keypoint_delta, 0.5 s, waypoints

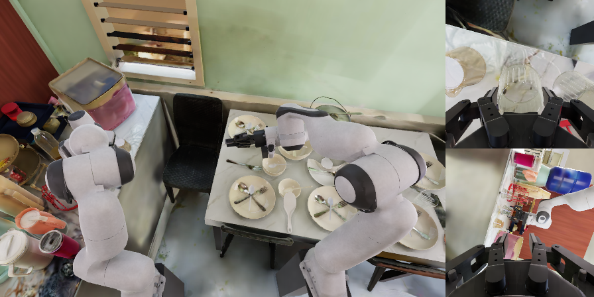R 19 886 646, -98 18 -3, -17 -94 -29, 34. L -598 1070 684, 1 100 0, 9 -1 -100, 65. Camera 1152, -1 82 57, 100 1 0

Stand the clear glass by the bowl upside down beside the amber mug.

R500499501499498497500506499 L495524499497500541504500461
